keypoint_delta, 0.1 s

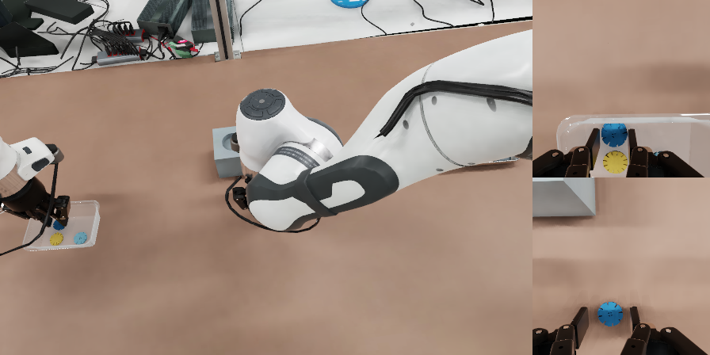R -32 780 393, -2 100 0, 99 2 13, 49. L -511 775 373, 1 100 0, 100 0 2, 33. Camera 799, -4 85 52, 100 4 0

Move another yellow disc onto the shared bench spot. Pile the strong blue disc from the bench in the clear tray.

R513471505495500498504501499 L503466503508500499491500499
